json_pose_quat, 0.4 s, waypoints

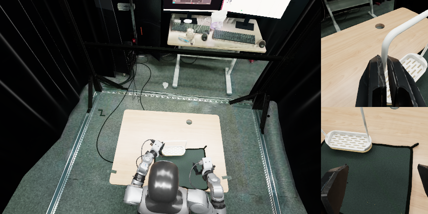R 231 -203 212, 76 25 -60, 27 -96 -7, 80. L 347 25 180, 79 -52 -34, -55 -83 -1, 6. Camera -122 15 1295, 56 4 -83, 7 -100 1
{"right": {"position": [0.231, -0.203, 0.212], "rotation": [0.089, -0.888, -0.106, -0.439], "gripper": 0.080}, "left": {"position": [0.347, 0.025, 0.180], "rotation": [0.161, 0.782, -0.239, 0.553], "gripper": 0.006}}

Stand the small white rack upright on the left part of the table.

{"left": {"position": [0.353, 0.185, 0.185], "rotation": [0.143, 0.788, -0.194, 0.566], "gripper": 0.000}}
